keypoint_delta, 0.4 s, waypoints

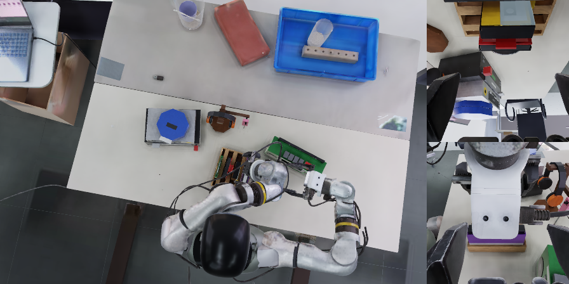R 219 1118 79, -90 36 26, 28 0 96, 68. L 88 1176 107, -48 86 15, -30 0 -95, 80. Camera 1333, 0 99 16, 100 0 0

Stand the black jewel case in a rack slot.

done
